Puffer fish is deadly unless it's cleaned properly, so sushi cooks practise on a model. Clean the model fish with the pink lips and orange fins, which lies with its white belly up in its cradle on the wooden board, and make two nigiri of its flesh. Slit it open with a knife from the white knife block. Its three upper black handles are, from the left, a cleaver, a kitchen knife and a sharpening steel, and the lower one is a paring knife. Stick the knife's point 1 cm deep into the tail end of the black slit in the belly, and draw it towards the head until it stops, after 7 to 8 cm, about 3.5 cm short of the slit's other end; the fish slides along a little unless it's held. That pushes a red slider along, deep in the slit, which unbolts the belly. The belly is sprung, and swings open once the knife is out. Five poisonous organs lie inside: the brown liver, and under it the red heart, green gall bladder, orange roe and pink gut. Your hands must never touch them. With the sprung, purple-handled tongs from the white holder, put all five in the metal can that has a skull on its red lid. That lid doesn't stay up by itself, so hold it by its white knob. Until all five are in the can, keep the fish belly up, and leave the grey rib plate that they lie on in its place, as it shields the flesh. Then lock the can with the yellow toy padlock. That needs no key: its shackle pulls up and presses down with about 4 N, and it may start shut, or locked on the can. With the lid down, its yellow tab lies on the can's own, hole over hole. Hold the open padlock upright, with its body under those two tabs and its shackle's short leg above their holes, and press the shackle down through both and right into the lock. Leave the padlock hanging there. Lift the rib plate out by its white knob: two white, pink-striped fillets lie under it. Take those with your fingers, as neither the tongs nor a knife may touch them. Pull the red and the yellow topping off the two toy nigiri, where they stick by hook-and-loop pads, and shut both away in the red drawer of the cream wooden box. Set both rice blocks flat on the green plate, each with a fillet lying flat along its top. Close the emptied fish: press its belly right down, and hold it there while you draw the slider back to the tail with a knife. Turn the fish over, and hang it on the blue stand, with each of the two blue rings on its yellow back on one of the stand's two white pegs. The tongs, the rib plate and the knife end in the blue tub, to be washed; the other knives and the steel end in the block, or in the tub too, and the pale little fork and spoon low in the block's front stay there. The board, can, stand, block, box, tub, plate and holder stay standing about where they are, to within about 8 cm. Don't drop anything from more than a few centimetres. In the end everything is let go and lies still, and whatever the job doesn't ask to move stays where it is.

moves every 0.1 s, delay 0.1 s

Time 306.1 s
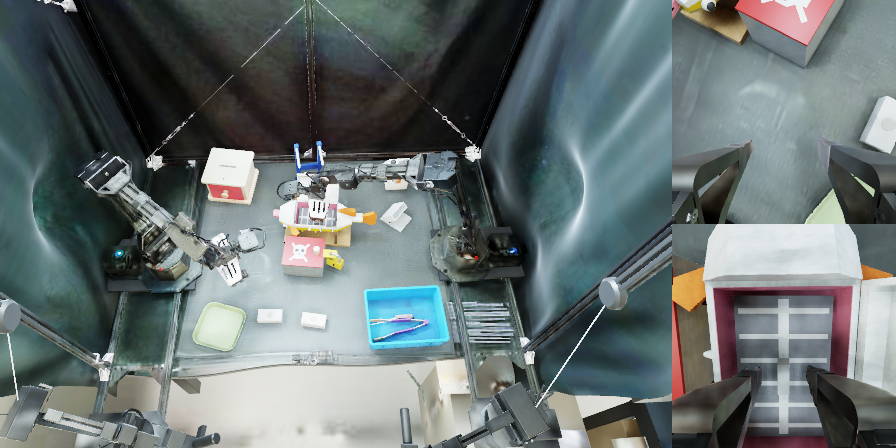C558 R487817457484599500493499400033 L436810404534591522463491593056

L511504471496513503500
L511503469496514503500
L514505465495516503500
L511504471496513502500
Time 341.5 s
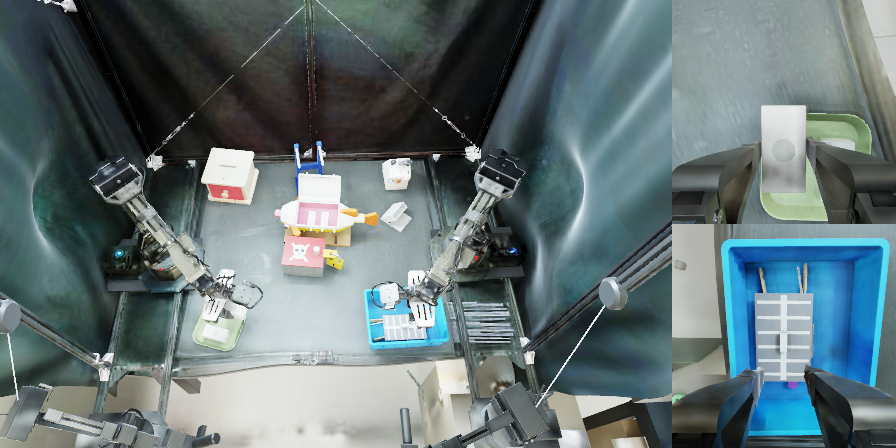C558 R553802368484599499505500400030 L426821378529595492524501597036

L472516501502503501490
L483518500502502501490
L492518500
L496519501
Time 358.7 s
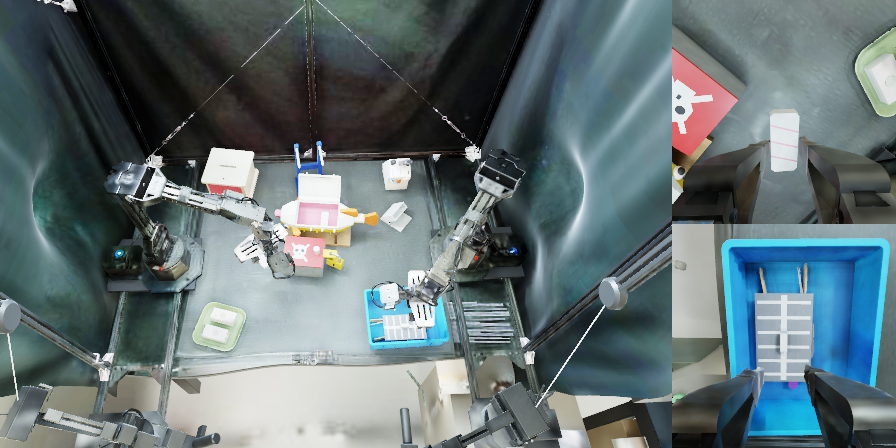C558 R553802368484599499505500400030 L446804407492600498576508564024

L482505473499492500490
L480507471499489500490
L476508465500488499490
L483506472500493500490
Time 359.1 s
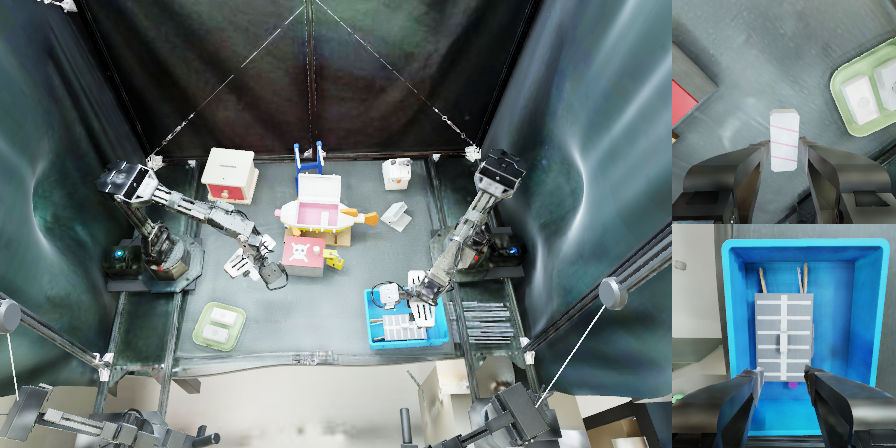C558 R553802368484599499505500400030 L439806398493600497567507574024

L482506474500493500490
L480508473500489500490
L477510466500488499490
L482508473499493500490
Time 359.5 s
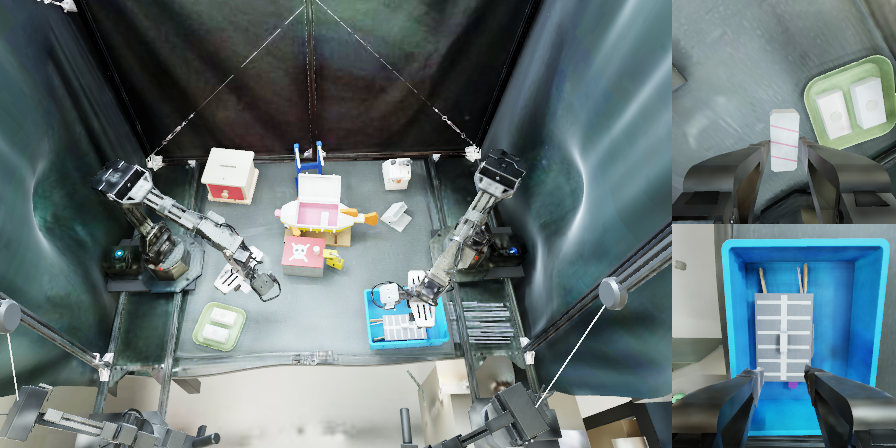C558 R553802368484599499505500400030 L432809389494600497556505582024

L482508474500493500490
L480509473500489500490
L475510466500489500490
L482508475500493500490
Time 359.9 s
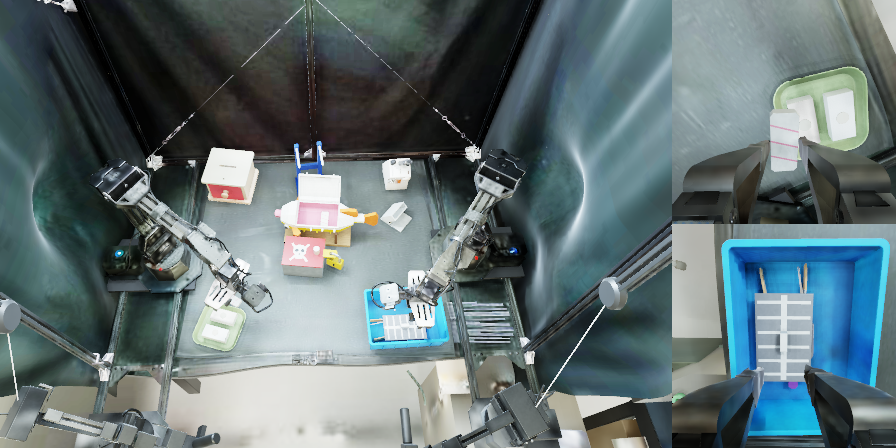C558 R553802368484599499505500400030 L425811379496600496545505589024

L482508475500493500490
L480510473501489500490
L475513468501489500490
L481512476501494501490
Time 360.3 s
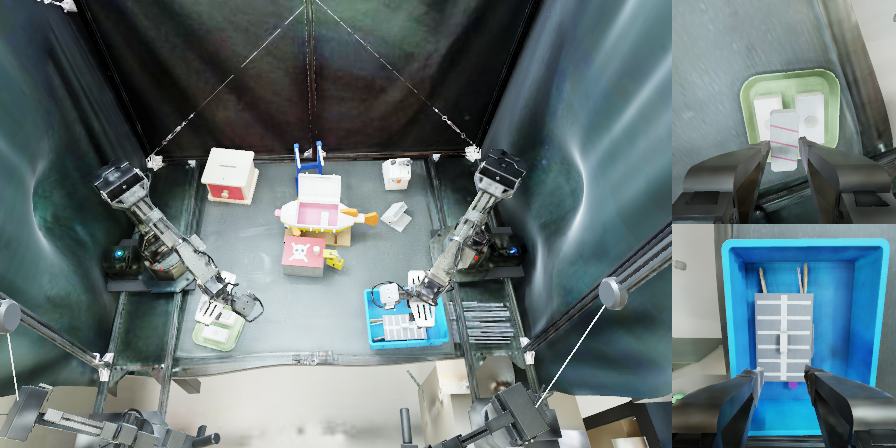C558 R553802368484599499505500400030 L418814369498600495532505595024

L487517484501496501490
L490522490502495501490
L491522492502496501490
L492521496
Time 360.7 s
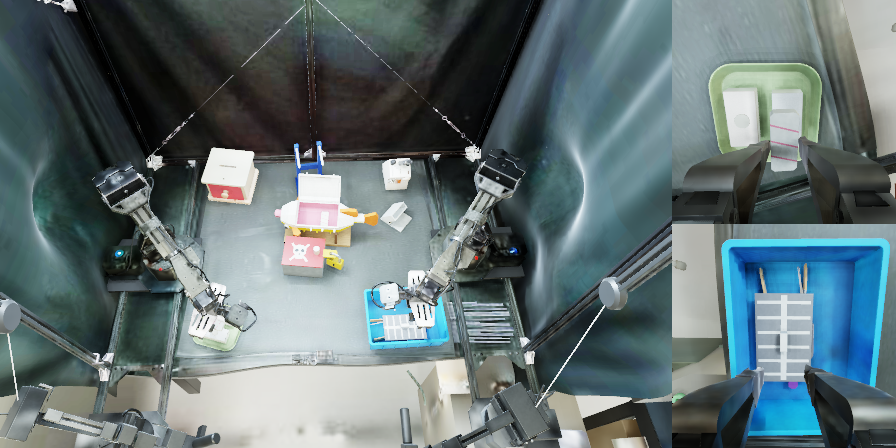C558 R553802368484599499505500400030 L415819365498600496527505596024

L496519500
L497517501
L498516501
L498512501
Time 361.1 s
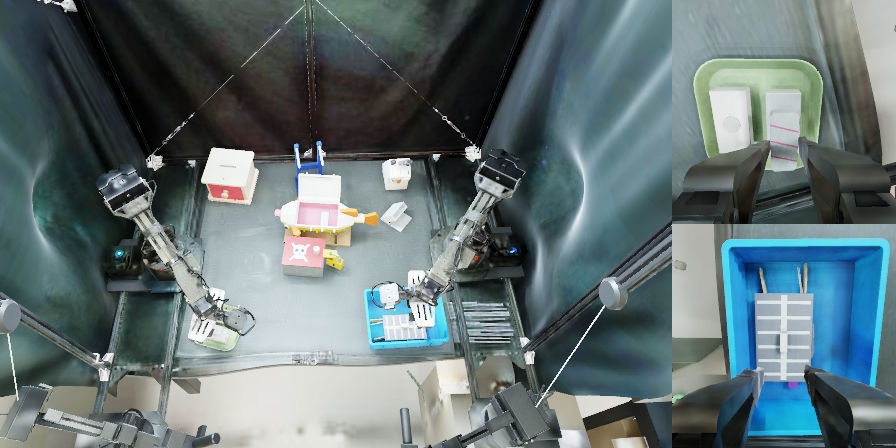C558 R553802368484599499505500400030 L414824365498600496526505596024

L497511501
L497511502
L498513501
L498513501
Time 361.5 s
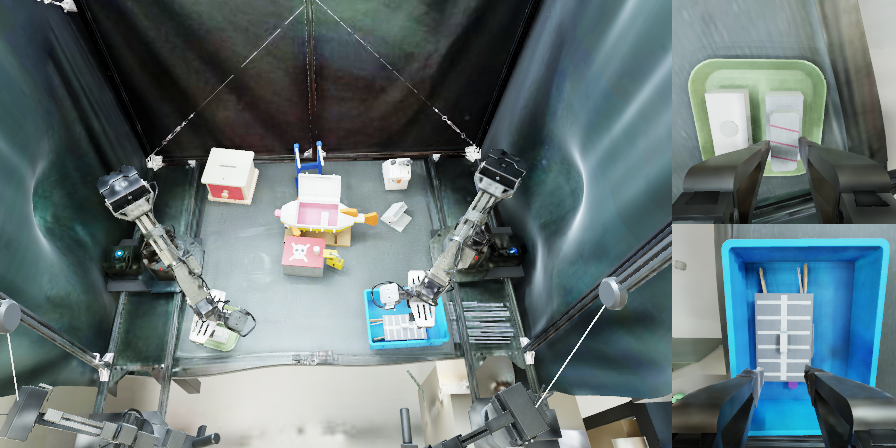C558 R553802368484599499505500400030 L414826365498600496526505596024

L498510501
L498506501
L497505501
L497505501
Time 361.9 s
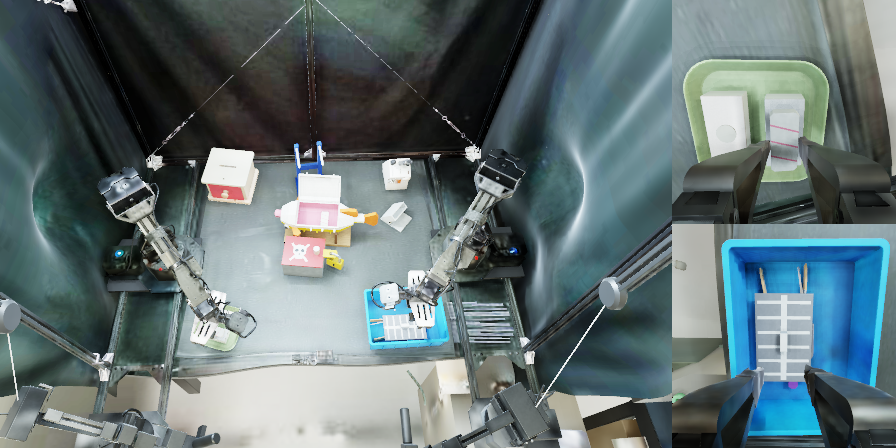C558 R553802368484599499505500400030 L414828365498600496526504596024

L497504501
L498504501
L498504500
L497503501
L498503500
L498503500
L498504500
L497504501
L498503501
L497504501
L498504501
L498503501
L498503501
L498504500
L498504500
L498503500
L498503501
L498503500
L498503501
L497504501
L497504501
L498503500501501501514
L498503500501501501514
L498503500501501501511
L498503501
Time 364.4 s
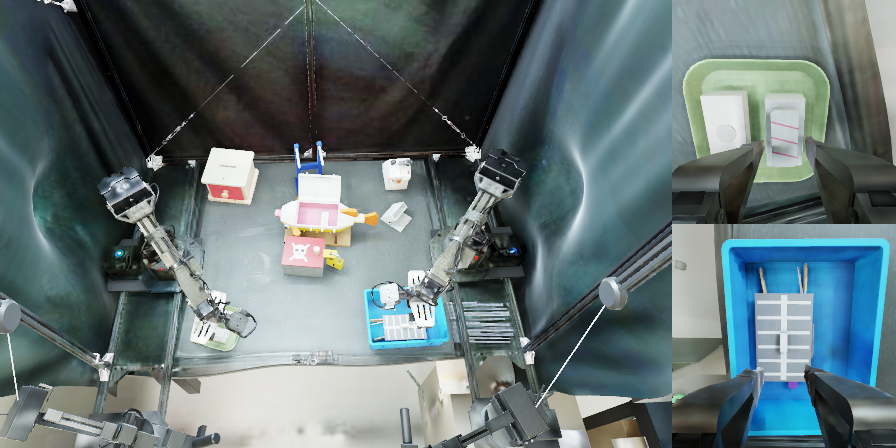C558 R553802368484599499505500400030 L414828365498600496526504596037

L498504501
L498503501
L497504501
L498503500
L498503500
L498489500
L499473498
L508462506500505500500
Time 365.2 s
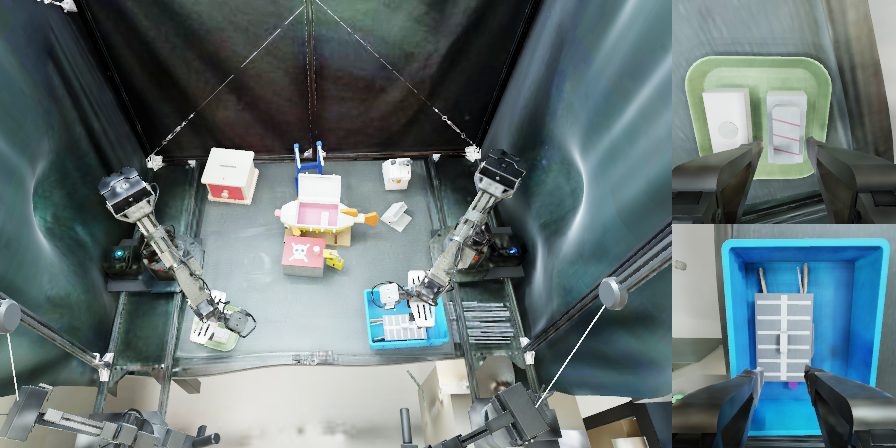C558 R553802368484599499505500400030 L413825366497600497526503596037

L515460513499509499500
L521470525500512498500
L525478530501513498500
L526484531501513498500
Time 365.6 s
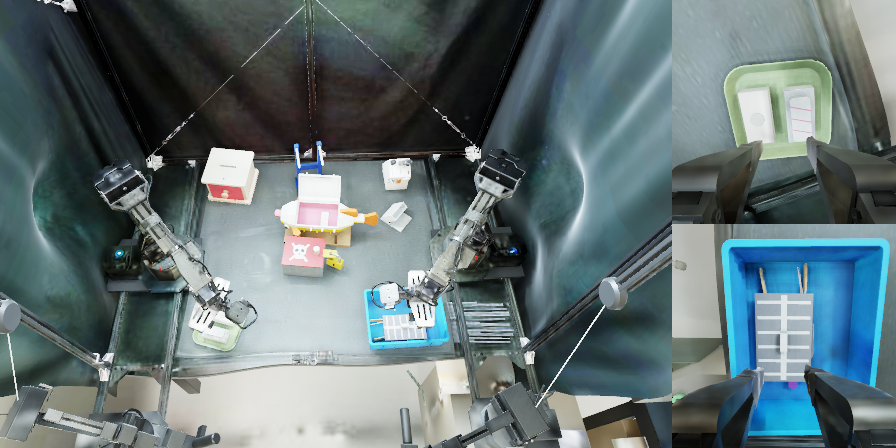C558 R553802368484599499505500400030 L419814373497600498540503592037

L525486531501513498500
L526485532501514497500
L525486532501514498500
L525486532501514498500
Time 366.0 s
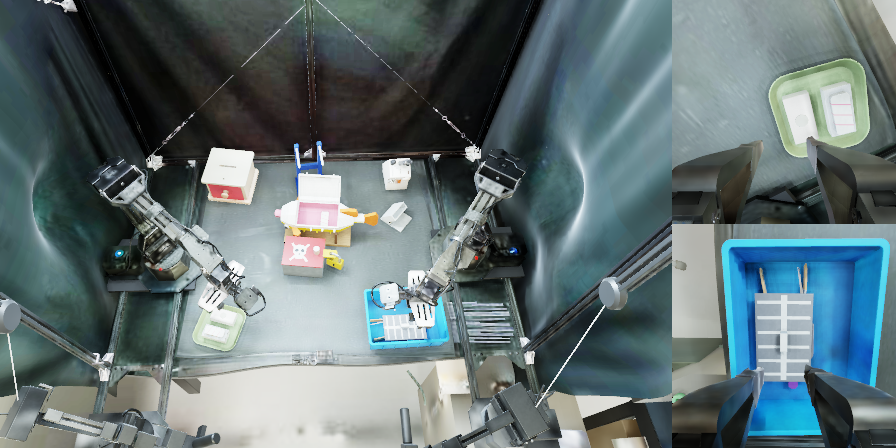C558 R553802368484599499505500400030 L427810385499600499556501583037

L525486532501514498500
L526485531500514497500
L526486532500513497500
L526488533501513498500
